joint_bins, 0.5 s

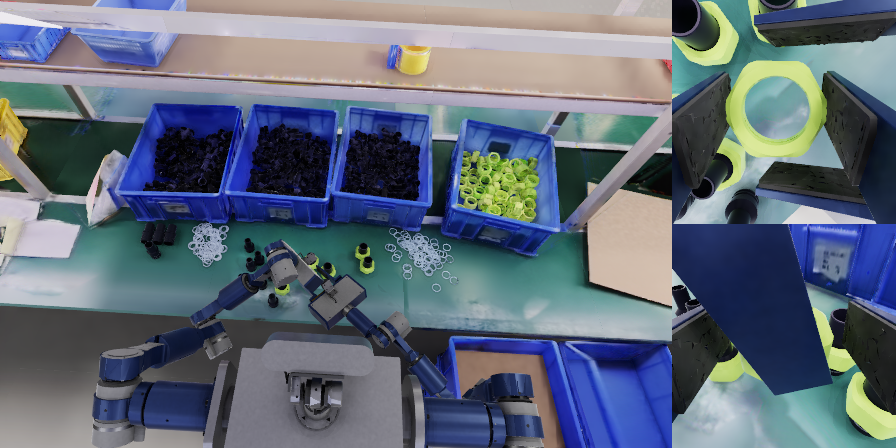R joints -86 84 46 -104 6 27 1, 435 60 108, 69 68 -26, 70 -71 0, 64. L joints -119 -103 145 -101 -13 108 -18, 441 63 106, 25 -23 -94, -70 -71 -1, 47. Camera -110 -19 1246, 55 1 -84, 5 -100 3

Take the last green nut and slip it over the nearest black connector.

121 120 129 115 128 131 129 190 130 125 126 128 132 129 131 124
